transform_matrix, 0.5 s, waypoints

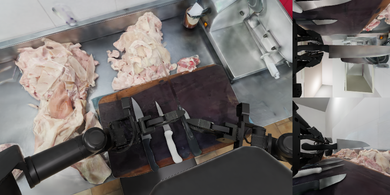R 240 -125 158, 56 83 -2, -2 -1 -100, 27. L 274 -121 158, 0 -100 1, -1 1 100, 28. Camera 169 56 807, 31 -10 -95, -31 -95 0
right matrix: 0.828 -0.018 0.560 0.240 -0.560 -0.007 0.828 -0.125 -0.011 -1.000 -0.016 0.158; gripper: 0.027
left matrix: 1.000 -0.008 -0.004 0.274 -0.004 0.012 -1.000 -0.121 0.008 1.000 0.012 0.158; gripper: 0.028

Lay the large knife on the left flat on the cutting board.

right matrix: 0.829 -0.017 0.558 0.239 -0.559 -0.001 0.829 -0.125 -0.014 -1.000 -0.011 0.159; gripper: 0.052
left matrix: 1.000 -0.003 0.006 0.275 0.006 0.005 -1.000 -0.120 0.003 1.000 0.005 0.156; gripper: 0.000
